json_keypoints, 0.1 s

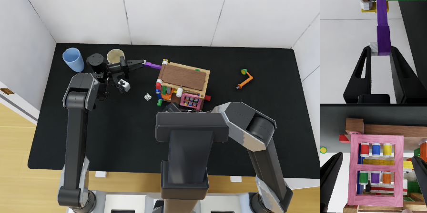R 333 -67 77, 69 -17 -70, 24 97 0, 94. L 520 133 130, 28 -96 -1, 0 1 -100, 26. Camera -30 40 968, 39 1 -92, 1 -100 -1
{"right": {"points": [250.1, -46.1, 161.0, 319.5, -122.0, 76.9, 346.4, -11.1, 76.3]}, "left": {"points": [486.0, 248.3, 131.1, 519.8, 133.4, 107.3, 519.9, 133.1, 153.6]}}

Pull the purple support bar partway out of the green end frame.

{"right": {"points": [250.2, -46.1, 160.9, 319.6, -122.3, 76.8, 346.6, -11.0, 76.2]}, "left": {"points": [488.8, 259.5, 132.2, 523.9, 144.8, 121.4, 523.9, 144.7, 141.4]}}
